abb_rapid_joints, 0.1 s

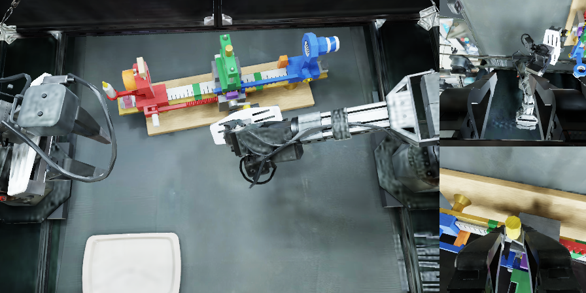R joints -2 21 5 -34 74 -90, 131 -61 99, 53 -14 -84, -16 95 -26, 17. L joints -9 -34 10 1 71 -9, -40 177 394, -10 -65 -75, 99 -5 -9, 39. Camera -171 13 885, 27 -1 -96, -3 -100 0
T_ROB_R: MoveAbsJ [-1.8,21.3,5.3,-34.4,73.9,-90.4], vmax, fine, tool0;
T_ROB_R: g_MoveTo 17.3;
T_ROB_L: MoveAbsJ [-8.9,-33.9,10.0,0.8,71.5,-9.0], vmax, fine, tool0;
T_ROB_L: g_MoveTo 38.6;

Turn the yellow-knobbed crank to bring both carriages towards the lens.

T_ROB_R: MoveAbsJ [-1.6,19.9,3.7,-34.3,75.6,-91.2], vmax, fine, tool0;
T_ROB_R: g_MoveTo 0.0;
T_ROB_L: MoveAbsJ [-8.4,-31.3,10.1,-0.1,70.9,-8.3], vmax, fine, tool0;
T_ROB_L: g_MoveTo 39.3;
